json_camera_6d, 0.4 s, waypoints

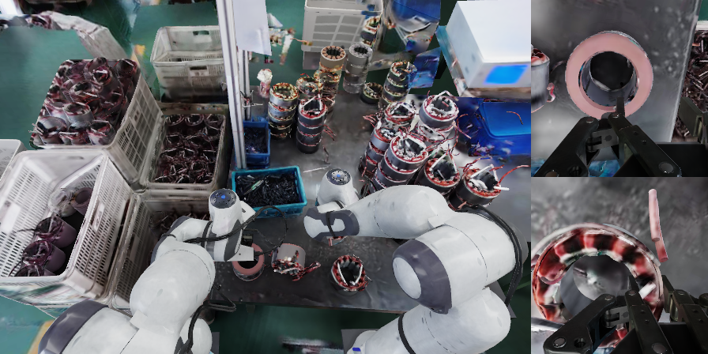R 208 194 1178, 0 57 82, -98 17 -11, 25. L -110 249 1082, 0 57 82, -100 2 -1, 58. Camera 1163, -1 -57 -82
{"right": {"position": [0.208, 0.194, 1.178], "rotation": [0.200, 0.804, -0.561, -0.980, 0.167, -0.110], "gripper": 0.025}, "left": {"position": [-0.110, 0.249, 1.082], "rotation": [0.018, 0.820, -0.572, -1.000, 0.017, -0.007], "gripper": 0.058}}

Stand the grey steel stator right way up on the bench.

{"right": {"position": [0.209, 0.196, 1.181], "rotation": [0.199, 0.802, -0.563, -0.980, 0.166, -0.109], "gripper": 0.000}, "left": {"position": [-0.110, 0.249, 1.082], "rotation": [0.018, 0.820, -0.572, -1.000, 0.017, -0.007], "gripper": 0.058}}
